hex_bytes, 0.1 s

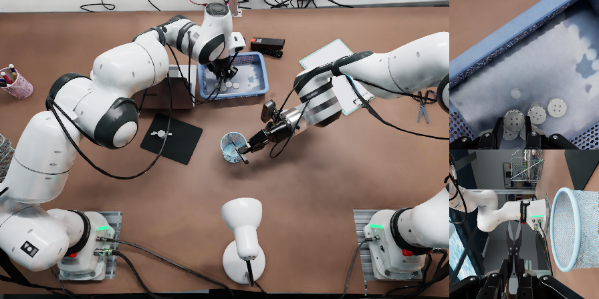R 43 872 293, -87 1 -50, 1 100 0, 17. L -30 988 651, 1 100 -1, 89 -1 -46, 31. Camera 1028, -2 95 32, 100 2 0

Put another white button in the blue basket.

800800800800800800D027F97FE7DD7FB7FE725884
